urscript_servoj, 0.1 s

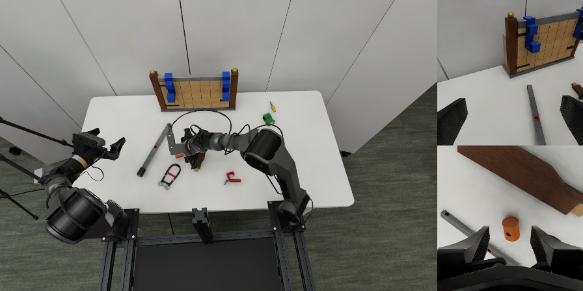R joints 54 117 -70 -4 21 -45, 279 70 57, 29 36 -89, -92 -15 -36, 54. L joints 51 65 -21 98 -67 -55, 265 318 232, 86 -39 -34, -42 -91 -1, 100. Camera -171 -48 936, 47 -2 -88, -5 -100 0
servoj([0.9360, 2.0472, -1.2284, -0.0688, 0.3579, -0.7869]) # right
rq_move(117) # right
servoj([0.8890, 1.1373, -0.3698, 1.7062, -1.1706, -0.9542]) # left
rq_move(0) # left

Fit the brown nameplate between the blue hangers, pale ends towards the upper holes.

servoj([0.9784, 2.0661, -1.3111, -0.1418, 0.5699, -1.0587]) # right
